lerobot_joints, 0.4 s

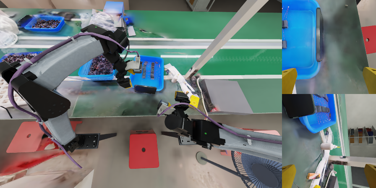R joints 72 60 22 -13 64 -32, 208 -195 139, 94 -2 -33, 32 -21 92, 93. L joints -34 123 120 -79 30 61, 321 34 176, -18 -49 -86, -98 15 12, 92. Camera 52 -2 560, 41 -3 -91, -3 -100 2
{"right_j1.pos": 71.9, "right_j2.pos": 59.8, "right_j3.pos": 22.5, "right_j4.pos": -12.5, "right_j5.pos": 64.4, "right_j6.pos": -31.6, "right_grip.pos": 100, "left_j1.pos": -33.8, "left_j2.pos": 123.3, "left_j3.pos": 120.3, "left_j4.pos": -79.0, "left_j5.pos": 30.4, "left_j6.pos": 61.0, "left_grip.pos": 98}

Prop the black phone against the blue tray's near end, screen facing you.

{"done": true}
